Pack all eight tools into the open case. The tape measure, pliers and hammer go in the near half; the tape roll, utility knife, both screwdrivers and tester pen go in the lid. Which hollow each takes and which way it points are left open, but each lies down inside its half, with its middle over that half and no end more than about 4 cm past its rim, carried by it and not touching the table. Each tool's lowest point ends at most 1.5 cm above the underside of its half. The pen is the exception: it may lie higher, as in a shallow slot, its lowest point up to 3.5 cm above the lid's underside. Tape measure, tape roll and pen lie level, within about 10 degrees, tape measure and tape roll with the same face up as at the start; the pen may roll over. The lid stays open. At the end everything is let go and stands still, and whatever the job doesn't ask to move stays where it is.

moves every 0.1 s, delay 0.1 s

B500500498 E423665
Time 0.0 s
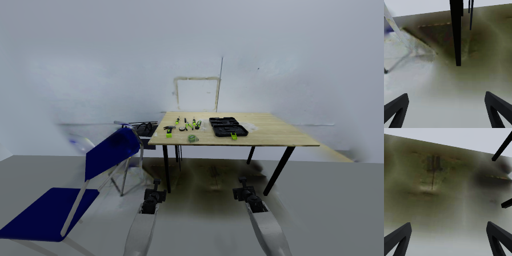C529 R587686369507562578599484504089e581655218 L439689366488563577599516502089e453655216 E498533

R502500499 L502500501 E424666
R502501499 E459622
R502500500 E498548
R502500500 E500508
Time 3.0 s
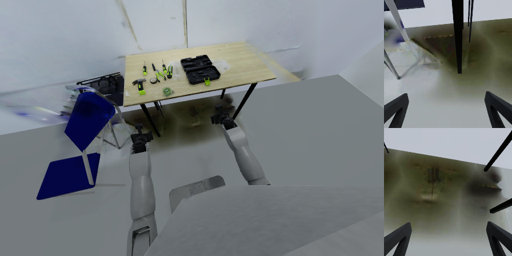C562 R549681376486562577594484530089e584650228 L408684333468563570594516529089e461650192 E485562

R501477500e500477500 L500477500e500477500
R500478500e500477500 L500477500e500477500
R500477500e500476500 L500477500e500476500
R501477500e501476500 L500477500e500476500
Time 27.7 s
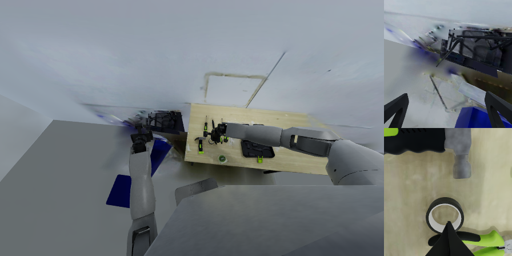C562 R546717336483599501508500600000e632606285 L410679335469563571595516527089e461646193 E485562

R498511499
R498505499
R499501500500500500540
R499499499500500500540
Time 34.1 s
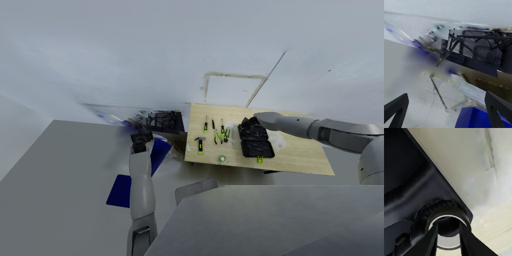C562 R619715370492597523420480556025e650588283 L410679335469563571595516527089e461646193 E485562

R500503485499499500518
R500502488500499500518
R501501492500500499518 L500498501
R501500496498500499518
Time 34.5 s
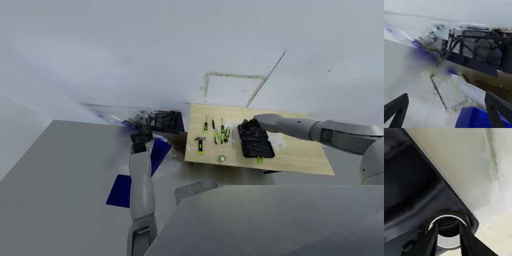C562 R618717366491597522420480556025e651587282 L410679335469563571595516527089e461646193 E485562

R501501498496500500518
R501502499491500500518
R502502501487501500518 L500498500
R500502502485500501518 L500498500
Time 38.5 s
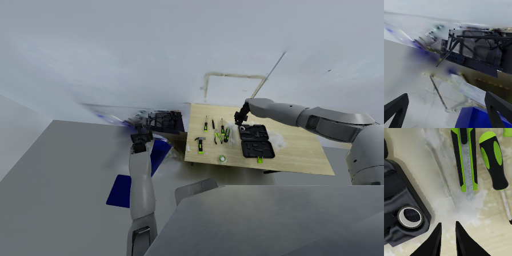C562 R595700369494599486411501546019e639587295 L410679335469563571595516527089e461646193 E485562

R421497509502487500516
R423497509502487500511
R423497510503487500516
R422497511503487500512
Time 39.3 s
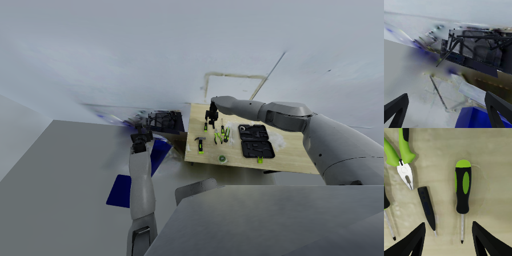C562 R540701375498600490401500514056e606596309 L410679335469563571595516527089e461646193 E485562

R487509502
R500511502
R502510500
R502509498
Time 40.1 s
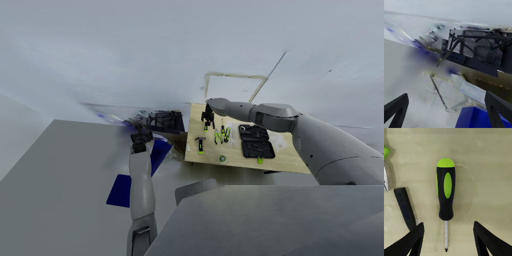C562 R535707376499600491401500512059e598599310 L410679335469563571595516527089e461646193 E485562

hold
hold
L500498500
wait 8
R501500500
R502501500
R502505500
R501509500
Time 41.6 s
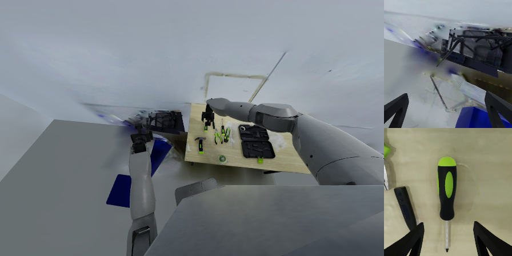C562 R535708377498600492401499511059e597599310 L410679335469563571595516527089e461646193 E485562

R500515499
R499519497
R498521497
R498520497
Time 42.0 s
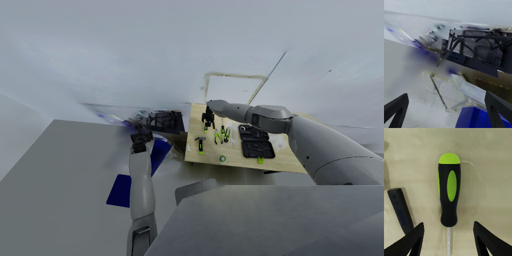C562 R536714377498600492401499511059e594601309 L410679335469563571595516527089e461646193 E485562

R498517497
R498514498
R499508498
R499503499
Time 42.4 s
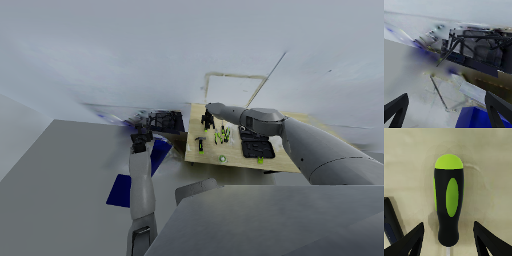C562 R536720377498600492401499511059e588604308 L410679335469563571595516527089e461646193 E485562

R499500499500500500460
R500499500500500500460e500503497
R499499499500500500460
R499500497500501500475
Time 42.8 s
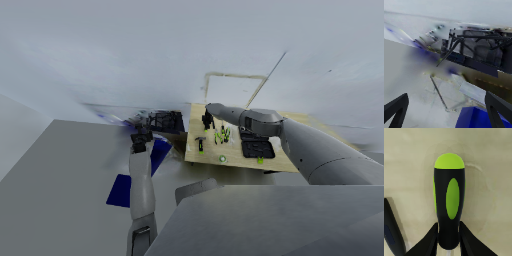C562 R536721377498600492401499511025e587605307 L410679335469563571595516527089e461646193 E485562

R500499498500500499476
R500499498500500500476
R500499499500500500476
R500496499 L500498501
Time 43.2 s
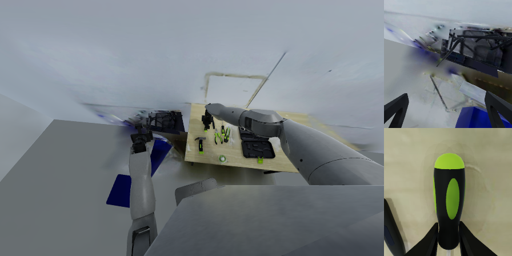C562 R536721377499600492401500511024e588606307 L410679335469563571595516527089e461646193 E485562

R500494499
R501481500
R502470501
R508458502500504501490 L500498500
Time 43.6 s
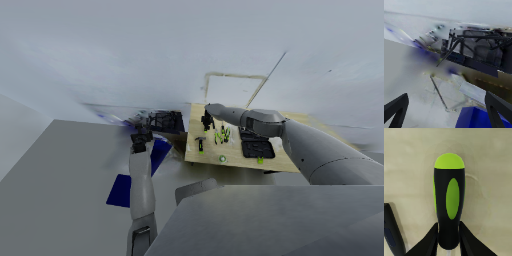C562 R535719374500600491400501509024e591605307 L410679335469563571595516527089e461646193 E485562

R514450505501506501490 L500498500
R532458499502514500490
R547470493502519500490
R541485492500515500490
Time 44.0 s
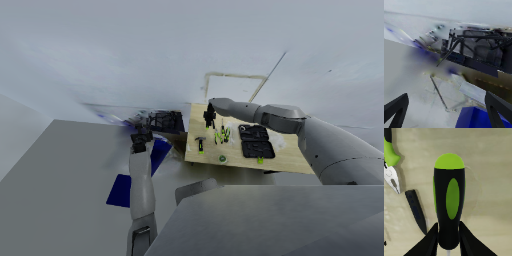C562 R539702375497600493402499521024e606598307 L410679335469563571595516527089e461646193 E485562

R550497485500517498490
R537500488500514499490
R540498483500517500490 L500498500
R533497491500514500490
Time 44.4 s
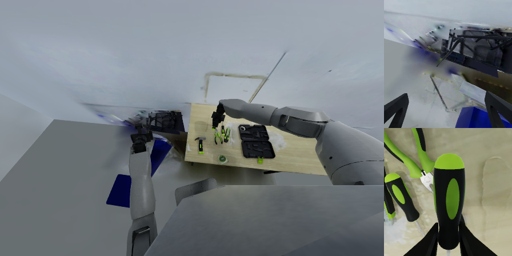C562 R556701370497600493409500541024e622596302 L410679335469563571595516527089e461646193 E485562

R544495487500519500490
R535496493501514499490
R546496486501519499490
R562498482501526499490
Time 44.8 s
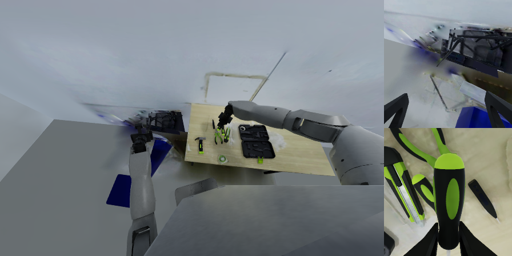C562 R570700366496600496420500561024e634593295 L410679335469563571595516527089e461646193 E485562

R573499474500531499490
R586500475500532497490
R585499476500532497490
R577497476500531498490
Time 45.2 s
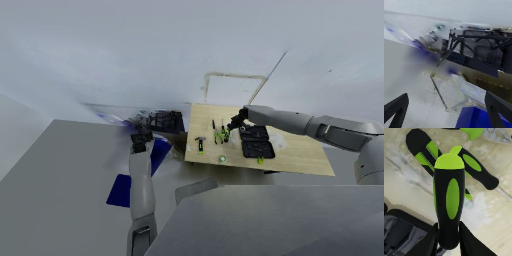C562 R600701357496600499456500590024e650586283 L410679335469563571595516527089e461646193 E485562

R575497476500530498490
R568499477499527498490
R564500479499525498490
R546503485500518498490
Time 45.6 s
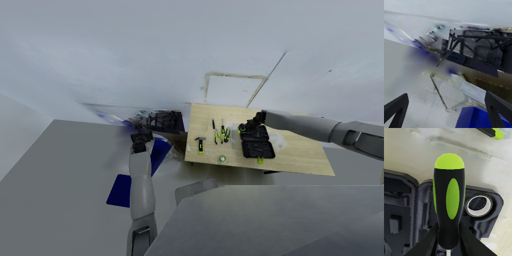C562 R622701350497600500489500599024e660580273 L410679335469563571595516527089e461646193 E485562

R531504490500512498490
R513506495499506500490
R500505499
R498505503
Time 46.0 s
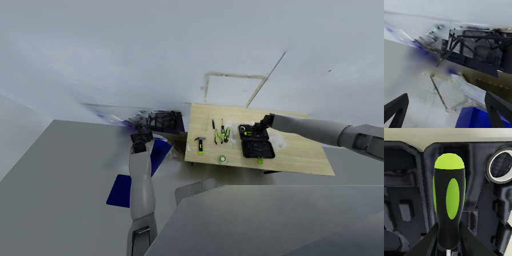C562 R634704346499600499504501600024e663578270 L410679335469563571595516527089e461646193 E485562

R497506502
R497507502
R498507501
R498506500
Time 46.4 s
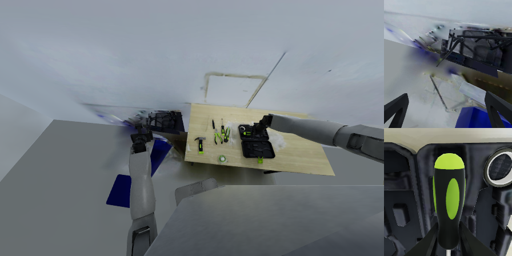C562 R634707347499600500504500600024e662580271 L410679335469563571595516527089e461646193 E485562

R498504500
R499502500
hold
hold
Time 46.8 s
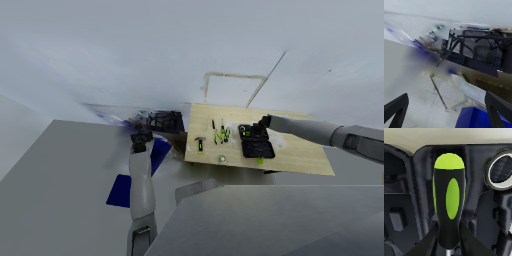C562 R633709347498600500504500600024e661582271 L410679335469563571595516527089e461646193 E485562

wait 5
R499498500
hold
L500498500
hold
hold
hold
hold
R500499500
R500500500
R500503499
R500507499
R500511499
R500513499
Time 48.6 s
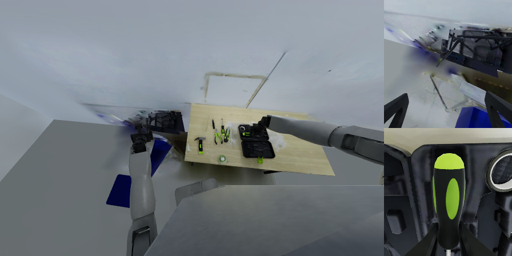C562 R633712347498600500505500600024e660583271 L410679335469563571595516527089e461646193 E485562

R499512499
R499510499
R500505499
R501502499
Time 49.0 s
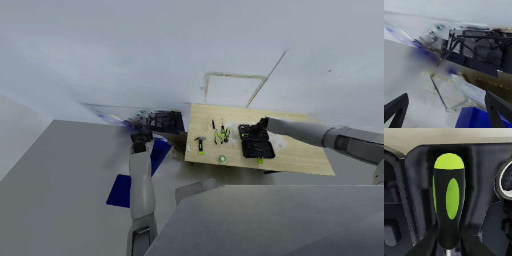C562 R633716347498600500505500600024e658586272 L410679335469563571595516527089e461646193 E485562

R501499500501499499514
R501499501501499499511
R501499500500500499510
R502499499 L501498500
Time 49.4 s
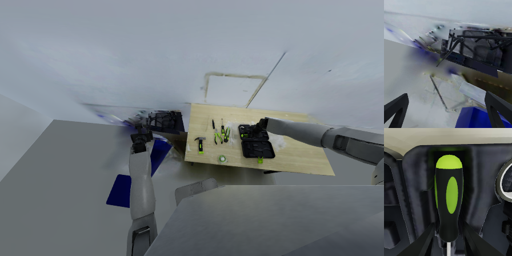C562 R633716347498600501505499600033e658586272 L410679335469563571595516527089e461646193 E485562

hold
hold
R501498499
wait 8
R500496500
R500493500
R500482500
R502472500
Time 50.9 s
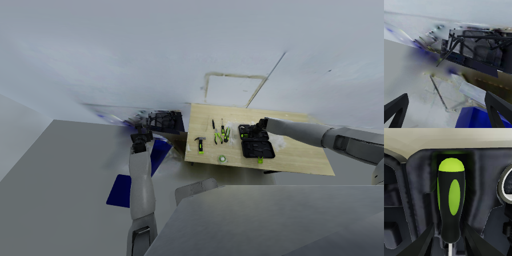C562 R632716346498600500504500600033e659585272 L410679335469563571595516527089e461646193 E485562

R500463499500499501500
R497460498
R480468488501496502509
R466478478501493504509
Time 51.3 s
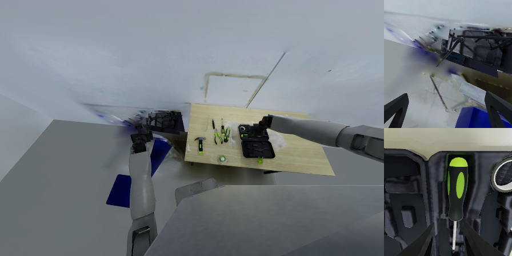C562 R631704344498600499502501600035e663578269 L410679335469563571595516527089e461646193 E485562

R451489467500490505514
R444497458499489505510
R442500453499488506515
R442499454499488506510
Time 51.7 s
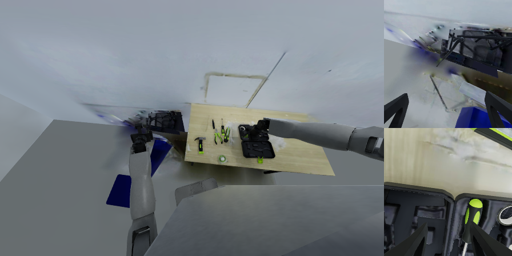C562 R608700329490600499486500599055e666575267 L410679335469563571595516527089e461646193 E485562

R441498457499488506515
R441498458499488506510
R437499457498488506515
R437499456498488506510
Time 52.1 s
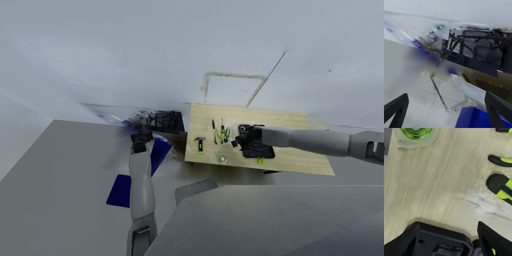C562 R589699314485599496472499596070e665577266 L410679335469563571595516527089e461646193 E485562

R441500460498489506513
R446502463498490505508
R461506474498493503507
R474508482498495503500
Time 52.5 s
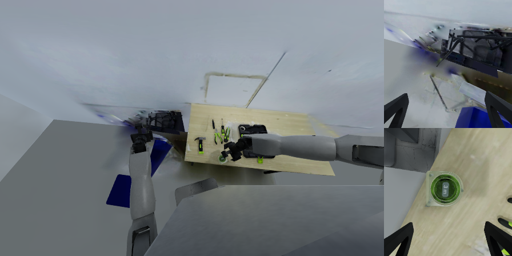C562 R568700299479597491459499591085e661584268 L410679335469563571595516527089e461646193 E485562

R488510493
R498512499
R500511501
R499508499
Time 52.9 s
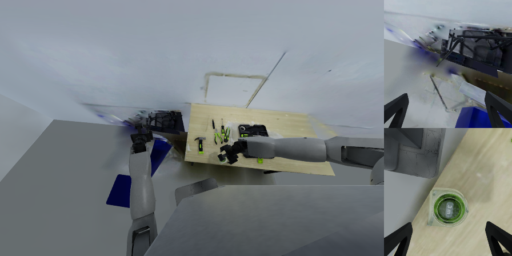C562 R564705296478597489456500590087e658589269 L410679335469563571595516527089e461646193 E485562

R497504498
R498502499
hold
hold
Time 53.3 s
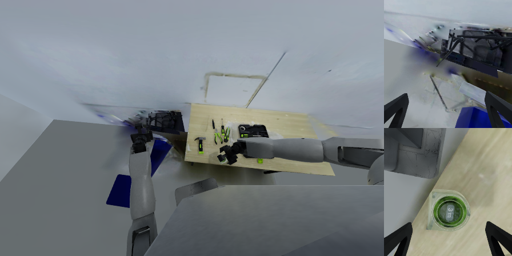C562 R564707296478597489456500590087e657590269 L410679335469563571595516527089e461646193 E485562

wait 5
R500498500 L499498500
R500498500
hold
R500498500
R500498500
R500498500
R500499500
R500500500500499500500
R500504500
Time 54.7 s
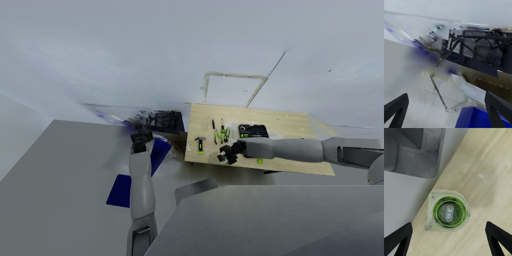C562 R563707296478597489456500590087e657591269 L410679335469563571595516527089e461646193 E485562

R499508500
R499512500
R499515499
R500516498
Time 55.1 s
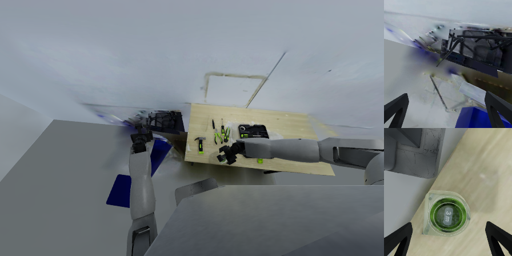C562 R563711296478597489455500589087e656592269 L410679335469563571595516527089e461646193 E485562

R500516498
R499514499
R499511499 L500498500
R499506499
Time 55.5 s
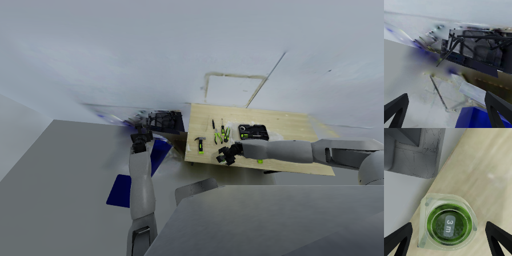C562 R563718296478597489455500589087e653596269 L410679335469563571595516527089e461646193 E485562

R499503499
R500500500500499500460 L500498501
R500499500501499500460
R500498500500500499460
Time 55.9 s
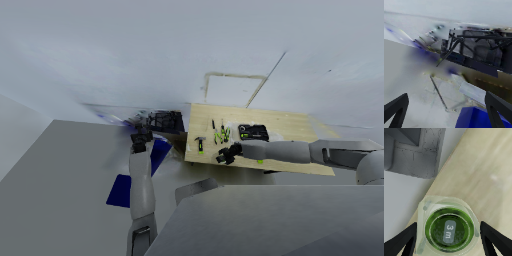C562 R563719296478597489454500589068e653597269 L410679335469563571595516527089e461646193 E485562

R500499500500500499460 L500498500
R500499500500500500460
R500499499500500500460
R500496499
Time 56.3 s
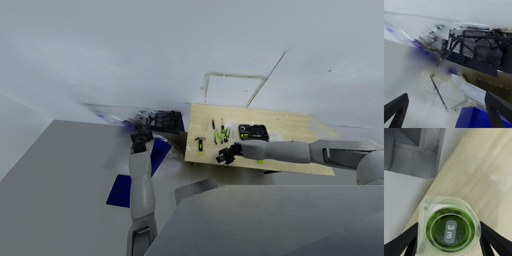C562 R563719296478597489454500589068e653597269 L410679335469563571595516527089e461646193 E485562

R500492500
R501479500
R500466500
R510457503500501500490
R518454508501503500490
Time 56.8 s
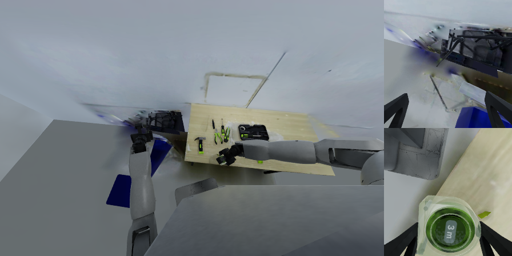C562 R563712293478597488453500588068e656593269 L410679335469563571595516527089e461646193 E485562

R540464511501507499490
R558476511500509498490 L500498500
R575489511500511498490
R582496509500511498490
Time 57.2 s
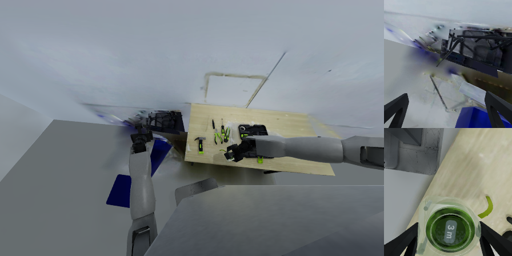C562 R577700298476597491461499592068e665579265 L410679335469563571595516527089e461646193 E485562

R585498508500512498490
R584497509500512498490
R583496509500512499490
R582496510500512499490
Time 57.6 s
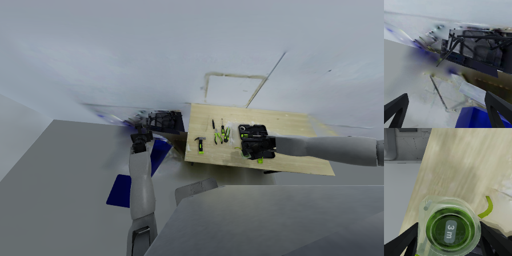C562 R607700301475597495476499597068e673564258 L410679335469563571595516527089e461646193 E485562

R583497509499512498490
R582497509500511498490
R578498510500511499490
R575499509500511499490
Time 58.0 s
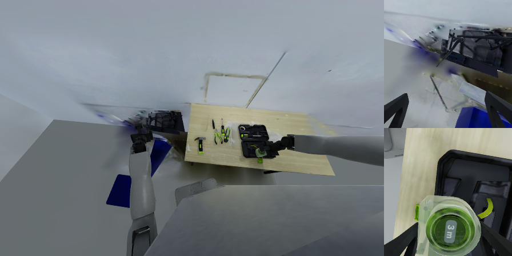C562 R642700306475597499493500600068e676555254 L410679335469563571595516527089e461646193 E485562

R558501507500509499490
R541503504500506499490
R518505502
R505507501
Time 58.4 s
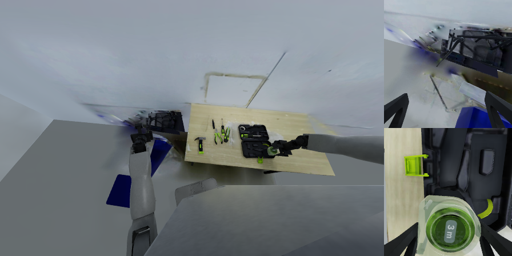C562 R660701308477597501502499600068e676554253 L410679335469563571595516527089e461646193 E485562

R497508500
R496508500
R499508499
R500507500
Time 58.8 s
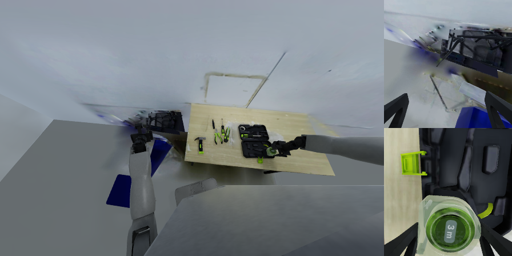C562 R660705308476597501502500600068e676557254 L410679335469563571595516527089e461646193 E485562

R500506501
R499505501
R499503501
hold
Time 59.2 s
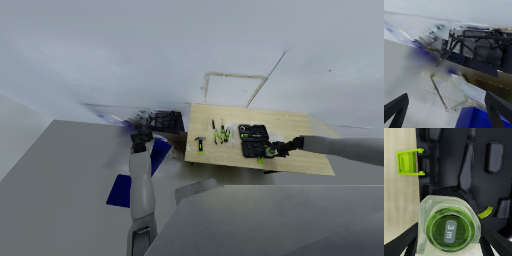C562 R660708308476597501502500600068e675560254 L410679335469563571595516527089e461646193 E485562

hold
R501498500
R501498500
R500498500
R500498500
R501498500
R501498500
R500498501
R500498500
R500498501
R500498501 L500498500
R500498500
R500498500
R499498500
R499498501 L500498500
R499499502
R499503503
R499507503
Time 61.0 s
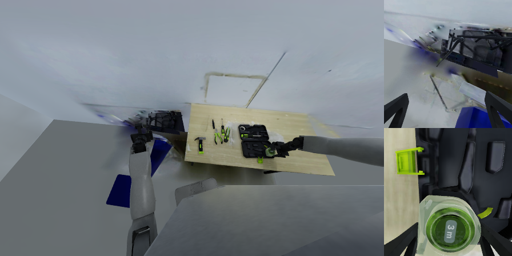C562 R660709308476597501502500600068e675561255 L410679335469563571595516527089e461646193 E485562

R498511502 L500498501
R497513501
R498512501
R498510500
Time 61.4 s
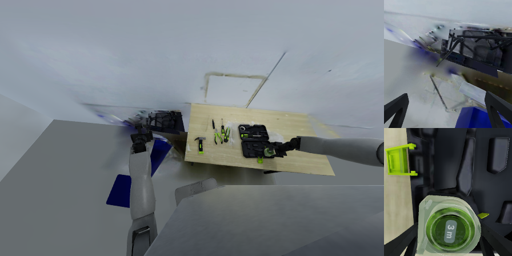C562 R660714309476597501503500600068e673565256 L410679335469563571595516527089e461646193 E485562

R499505500
hold
R500499500500500500514
R500499501500500500511
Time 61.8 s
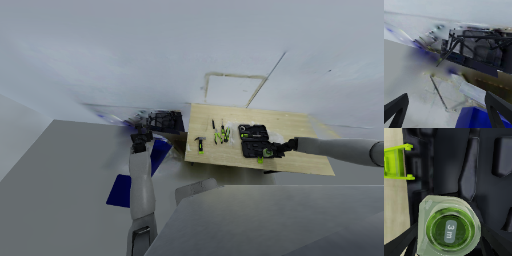C562 R659716309476597501502500600069e673567257 L410679335469563571595516527089e461646193 E485562

R501499500500500500510
R501498499
R501498498
R501498499
R501498499
R500498498
R501498499
R501499499
R500499499
R500498498
R500498499
R501498499
R501498499
R500495499
R500493499
R500481498
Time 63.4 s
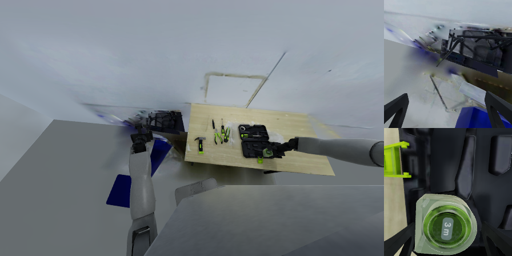C562 R659715309476597501502500600077e673565256 L410679335469563571595516527089e461646193 E485562

R501469499
R497461503500503500500
R492460507501505499500
R469471511501511500500
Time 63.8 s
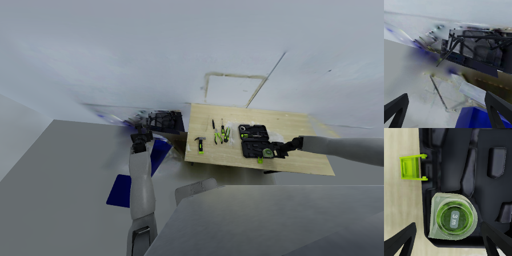C562 R658706307476597500504501600078e675559254 L410679335469563571595516527089e461646193 E485562

R449482512501516501500
R429493513501519502500
R420496513500521502500
R418498514500522502496
